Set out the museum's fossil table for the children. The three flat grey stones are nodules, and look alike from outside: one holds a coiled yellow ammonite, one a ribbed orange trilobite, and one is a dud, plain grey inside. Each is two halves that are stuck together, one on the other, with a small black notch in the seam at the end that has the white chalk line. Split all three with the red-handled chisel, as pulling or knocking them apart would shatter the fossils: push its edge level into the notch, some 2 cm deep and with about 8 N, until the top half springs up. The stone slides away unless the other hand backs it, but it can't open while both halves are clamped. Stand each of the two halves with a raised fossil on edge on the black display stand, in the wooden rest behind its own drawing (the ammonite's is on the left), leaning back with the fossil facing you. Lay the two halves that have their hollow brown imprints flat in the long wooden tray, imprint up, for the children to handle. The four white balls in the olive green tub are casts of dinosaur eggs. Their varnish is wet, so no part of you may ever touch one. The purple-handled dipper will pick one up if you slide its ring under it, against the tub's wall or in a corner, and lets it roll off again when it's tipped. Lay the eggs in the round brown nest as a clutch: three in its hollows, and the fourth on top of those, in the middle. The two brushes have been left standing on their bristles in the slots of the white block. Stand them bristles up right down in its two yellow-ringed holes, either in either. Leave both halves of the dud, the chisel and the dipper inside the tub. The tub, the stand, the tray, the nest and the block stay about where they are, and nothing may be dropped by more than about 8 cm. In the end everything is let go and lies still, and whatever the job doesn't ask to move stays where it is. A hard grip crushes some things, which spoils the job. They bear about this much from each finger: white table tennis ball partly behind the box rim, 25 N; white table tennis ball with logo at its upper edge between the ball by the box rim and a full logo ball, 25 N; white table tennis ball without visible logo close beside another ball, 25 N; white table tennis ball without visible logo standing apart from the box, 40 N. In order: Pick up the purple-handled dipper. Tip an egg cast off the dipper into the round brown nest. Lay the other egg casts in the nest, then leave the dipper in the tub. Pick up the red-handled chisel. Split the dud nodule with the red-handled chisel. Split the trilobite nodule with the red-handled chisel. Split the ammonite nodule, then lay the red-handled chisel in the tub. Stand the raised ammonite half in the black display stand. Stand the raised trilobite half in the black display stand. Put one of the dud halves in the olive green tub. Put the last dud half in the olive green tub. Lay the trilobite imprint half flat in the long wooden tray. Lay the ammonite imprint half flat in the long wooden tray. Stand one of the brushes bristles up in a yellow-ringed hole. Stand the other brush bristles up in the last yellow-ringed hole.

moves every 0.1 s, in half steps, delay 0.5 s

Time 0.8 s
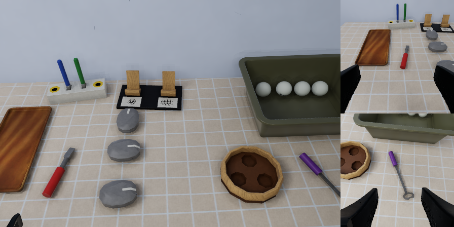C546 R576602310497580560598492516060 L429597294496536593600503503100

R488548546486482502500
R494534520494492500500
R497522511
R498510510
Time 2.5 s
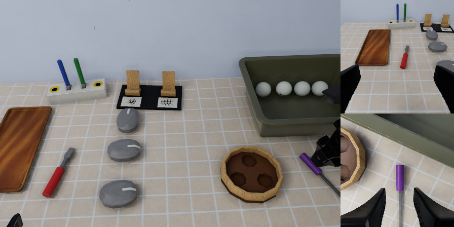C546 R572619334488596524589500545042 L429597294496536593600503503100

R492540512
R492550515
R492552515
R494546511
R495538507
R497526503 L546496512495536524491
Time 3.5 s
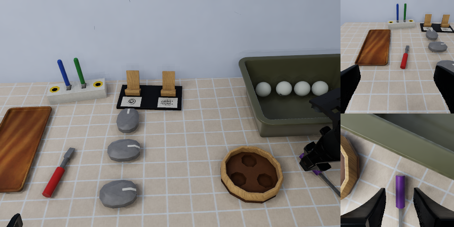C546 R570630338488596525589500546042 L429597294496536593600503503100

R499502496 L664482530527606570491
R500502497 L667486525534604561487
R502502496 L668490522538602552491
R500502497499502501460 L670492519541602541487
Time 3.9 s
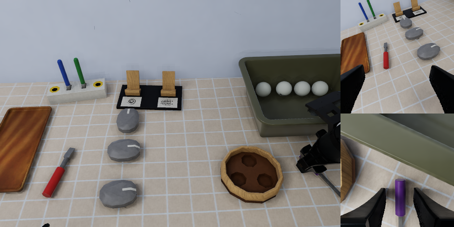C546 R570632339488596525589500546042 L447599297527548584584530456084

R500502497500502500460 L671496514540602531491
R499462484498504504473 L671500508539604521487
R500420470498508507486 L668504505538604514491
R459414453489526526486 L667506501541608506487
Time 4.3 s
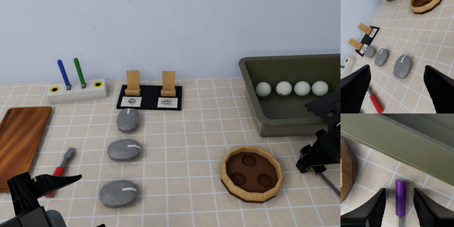C546 R570632339488596525589500546042 L473599301552554567529562427068

R423430440481544542486 L664512495541612500491
R396452435472552553490 L649518487540608496489
R384462436468554557490 L634524483537600493492
R397468445468548551490 L597522481524566494500
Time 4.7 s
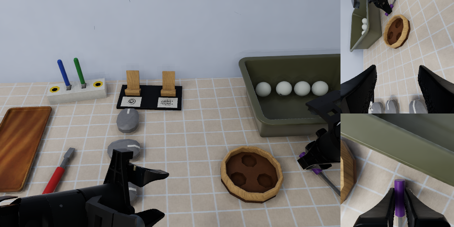C546 R569627338486595527590500544014 L500601304575554540476577441052

R411472454470540544490 L567520481513536496500
R439478467478528532490 L542512486503516497500
R459482473485518522490 L527506491500506497500
R477488481490508512490 L516498496
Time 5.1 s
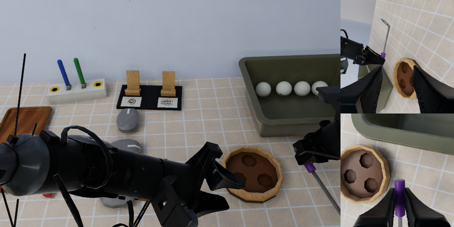C546 R556617331470593523595526519014 L526605304587548501452586481037

R486492485493502507490 L510496496
R492494486496500504490 L510494499
R495494488 L509494498
R495494488 L507494499
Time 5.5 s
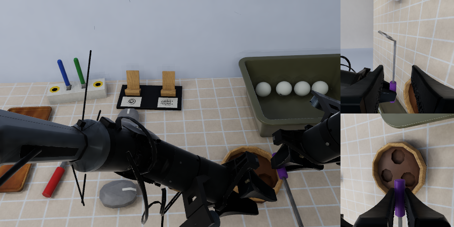C546 R545614326457588519589545497014 L534608303587548489451587493036

R495494488 L506494500
R495496491 L506496500
R497498494 L504498499
R499498496 L501498499
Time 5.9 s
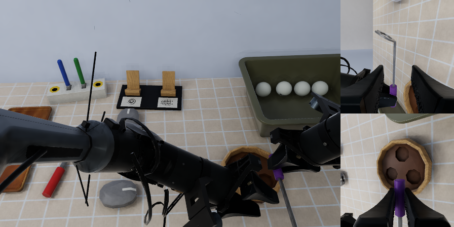C546 R544614325455588518589546495014 L534609302587548489451587493036

hold
hold
hold
hold
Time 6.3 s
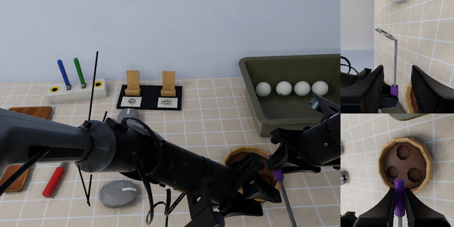C546 R543613325454587517588547495014 L535608302587547489452587493036

L523510495502500496491
L547518492503500492491
L553522492503500494491
L547520495503498497495
L530516503
L518512505
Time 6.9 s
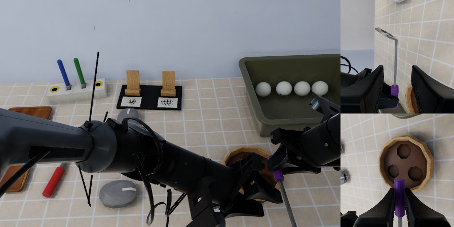C546 R543613324454587517588547494014 L536608302588546489453588493032

L508510506
L503508506
L500506506503498503476
L500506506503498503476
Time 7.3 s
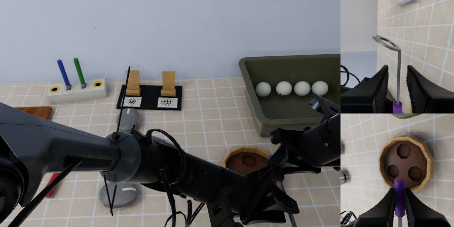C546 R543613324454587517588547494014 L544611300589543488456590494024

L500506506501498501490
L500502506
L500502506
L500502506
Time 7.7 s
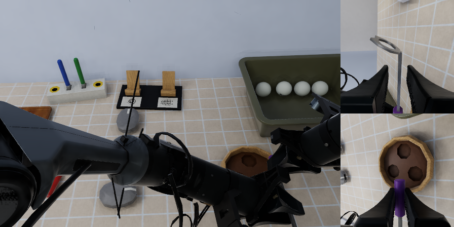C546 R543613324454587517588547494014 L545612300589543488456590494010

R500502500500500500536 L500502506
R500500500500500500536 L501502504
R500500500500500500527
R500500500500500500507 L500496497
L499496496
L499496496
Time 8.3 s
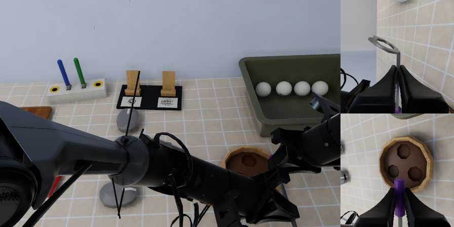C546 R543613324454587517588547494022 L545612300589544489456589494004

L499496496
R519464494499504501500 L500496497
R539428489497508503500 L500496497
R531424493488520508500 L500496497
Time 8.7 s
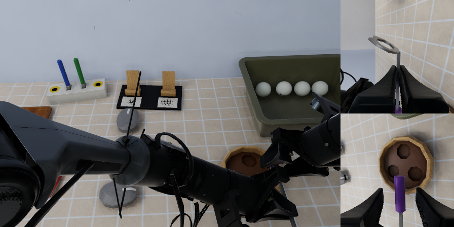C546 R543613324454587517588547494049 L545613301589545490455589494004

R518438502484532512500
R500462508478542518500 L467484500460472498497
R491472511475548520500 L435470503421442494497
R485476514474550522500 L418462508394422489497
R482476516472550523500 L417460519389414483497
R481476518472550523500 L425464525391414476497
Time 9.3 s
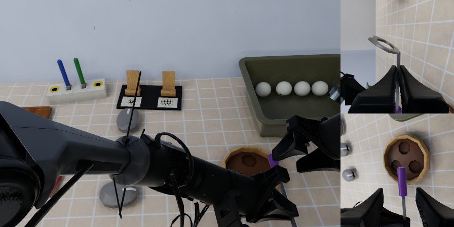C546 R547603322452586516585551484049 L545613301589544490455589494004

R481476518469550523500 L428468528392416472497
R480478516468550524500 L434474534395418466497
R478480515468548524500 L436476537397420462497
R478482515465546524500 L442480540400424456497
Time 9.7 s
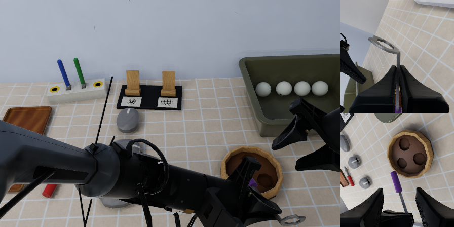C546 R544600322447583517570554454049 L534608300592539503471574439004

R477482516465546524500 L445482540403424451497
R477484516462546524500 L447486543406426445497
R478484515462544524500 L449486545409428443497
R478482515462544524500 L453488543413430436497
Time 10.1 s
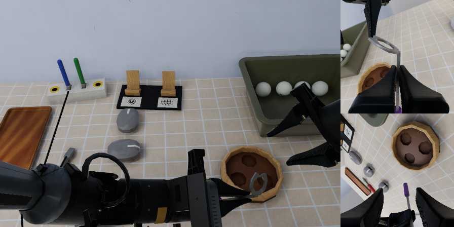C546 R541597324442579518546551428049 L523603305590534527519526405004

R477482513461542523500 L454490542416432433497
R477482513459542524500 L457492545422432428497
R477484513459542524500 L460494548425432425497
R477484513458540525500 L465500554429434421497
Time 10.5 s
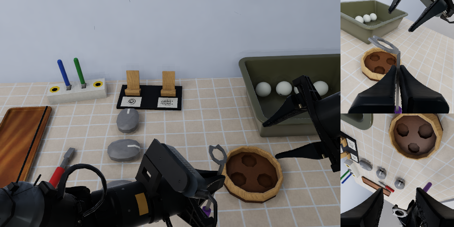C546 R538594325436575519519539410049 L514601313582531549558466426004

R477484513457540524500 L471508557432434418497
R477482513457538524500 L479512563440434417497
R477484513458536522500 L486514565444434416497
R481486512464530520500 L493516561455444425497
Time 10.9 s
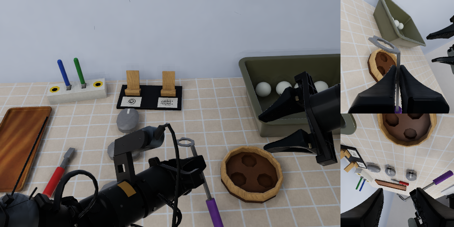C546 R535592326432571519492519402049 L507599321568528567555420477004

R484488512468526516500 L498518554466452434497
R487490509477518513500 L503514538478466452497
R491492508484512509500 L505510526487478468497
R473514512491506505493 L505506514494488484497
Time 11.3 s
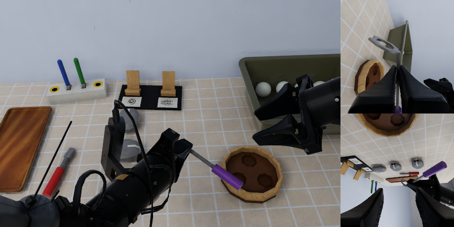C546 R531589328427566519470494405049 L502601331551527582511404525004

R455534517494504503493 L505504506497496494497
R448540521499502501492 L507500502
R455540525500504500495 L507502499
R470532520 L509500498
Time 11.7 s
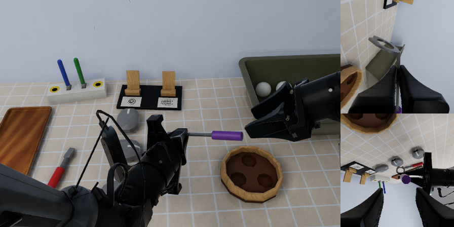C546 R529588328425563519459478411049 L501604339538527589474412538004

R481524518 L509500498
R491514517 L507502499
R498510513 L504502499
R500506511
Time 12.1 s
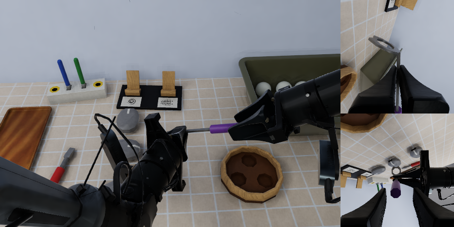C546 R521593329424563516460475412038 L501604339536527589470413539004

R501504510
R501504510
R501504510
R501504510
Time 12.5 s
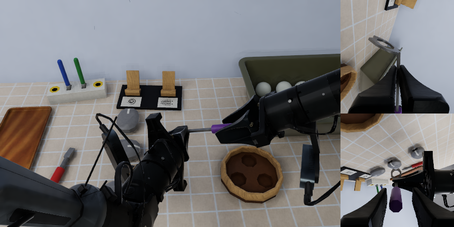C546 R519595330424563517460474412038 L502604339537527589470413539004

R501502507
R500500506
hold
hold
hold
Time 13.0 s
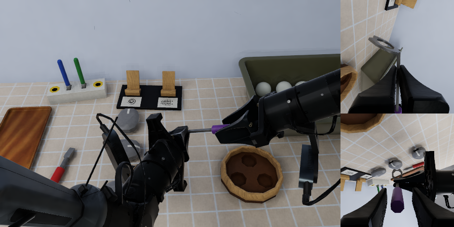C546 R519596331424563518459475412038 L502604339537527589471413539004

hold
hold
R500500500500500500462 L500502500
R500500500500500500462
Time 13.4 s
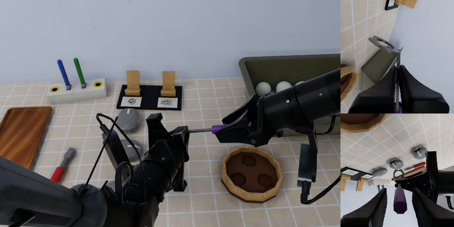C546 R519596331424563518459475412038 L502604339537527589471413539004

R500500500500500500477 L500502500500500500533
R500500500500500500486 L500502500500500500533
R500498500500500500486 L500502500500500500522
R500498500500500500486
hold
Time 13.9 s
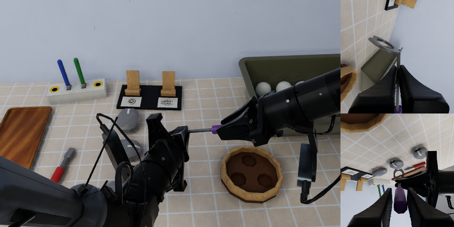C546 R519596331424563518459475412014 L502604339537527589471413539004

hold
hold
L484490471500502503515
L467482444497502508515
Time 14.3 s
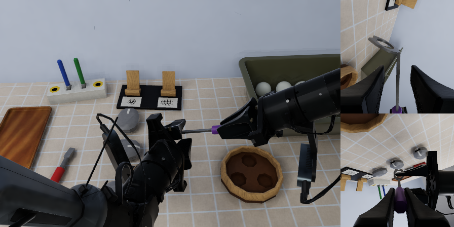C546 R519596331424563518459475412014 L502604339537527589471413539034

R514482509522488488490 L465482462495504515510
R527466521545478475490 L468486497494504520500
R537454528562470467490 L474496519492506524500
R543448531568468464490 L476500527491508525500
R556442543581458449490 L476500544489516538506
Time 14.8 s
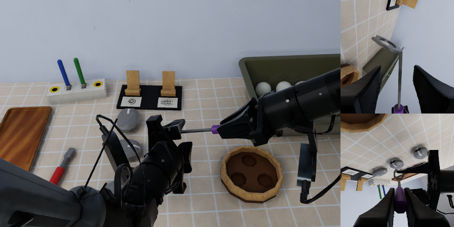C546 R519596331424563518459475412014 L501603335538528588473412540048

R569438554595448431490 L471502560487524550506
R578442561598440417490 L465508565483534562506
R581446564595438412490 L461514564483540567500
R580454563586438407490 L458520558482546569506
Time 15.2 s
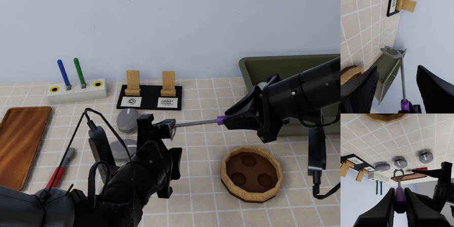C546 R522590335430567525471505404014 L496602336536536586484412544051

R578458561580438404490 L455524555482552571505
R577464560572436401490 L454532551480556573506
R575468561563436398490 L450536549477560573500
R573478561554436396490 L449536545476564571506
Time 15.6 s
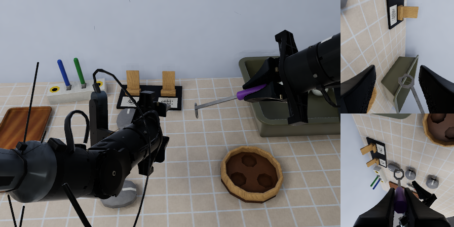C546 R533581343448575541515555418014 L491603347536553577516416551059

R573488561547436394490 L445536540473566571500
R563516556533442404490 L442540535472570570506
R555536550526450413490 L437542532469570570500
R538562538517464438490 L435544524468568565505
